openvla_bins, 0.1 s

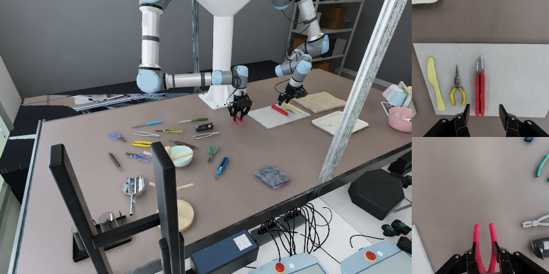R 196 -106 1431, -1 83 56, -98 9 -15, 38. L 529 -230 1598, -16 61 78, -88 27 -39, 60. Camera 789, 0 -83 -56

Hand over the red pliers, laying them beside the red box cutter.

128 128 128 128 128 128 2 128 128 128 128 128 128 175
